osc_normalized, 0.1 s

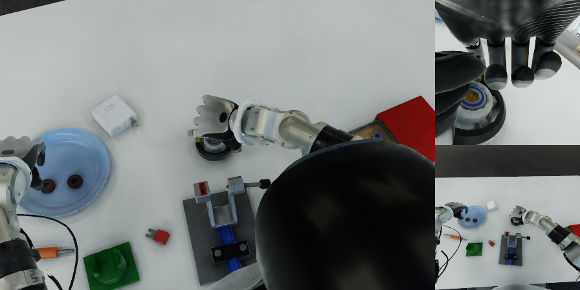R 370 -22 22, 15 -14 -98, -65 -76 1, 69, tips -13 -51 139, -15 -135 134, 5 -76 88, 19 -80 85, 30 -85 75. L 361 286 62, -2 1 -100, 99 -11 -2, 30, tips -3 75 135, -5 119 134, 7 79 84, 22 81 85, 36 82 77. Camera -32 94 714, 48 -14 -86, -27 -96 0

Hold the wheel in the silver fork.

[-0.017, 0.003, 0.066, 0.084, 0.027, -0.031, -0.19, 0.000, 0.000, 0.000, 0.000, 0.000, 0.000, 0.000, 0.000, 0.000, 0.000, 0.000, 0.000, 0.000, 0.000, 0.000, -0.031, -0.112, 0.073, -0.003, -0.004, -0.151, 0.20, 0.000, 0.000, 0.000, 0.000, 0.000, 0.000, 0.000, 0.000, 0.000, 0.000, 0.000, 0.000, 0.000, 0.000, 0.000]
